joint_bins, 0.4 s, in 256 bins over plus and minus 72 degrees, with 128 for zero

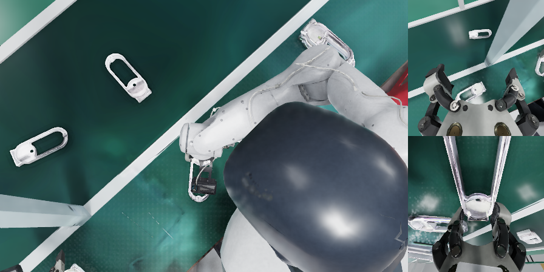R joints -31 -72 -3 -86 -60 -52 65, 302 -22 14, 0 0 -100, 75 66 0, 62. L joints 102 -69 -137 -113 33 -48 -66, 355 452 260, 76 -30 -57, -35 -94 2, 121. Camera 153 111 1370, 13 -13 -98, -68 -73 0

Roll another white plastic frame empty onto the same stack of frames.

135 131 128 118 143 130 139 94 128 128 128 128 128 128 128 255
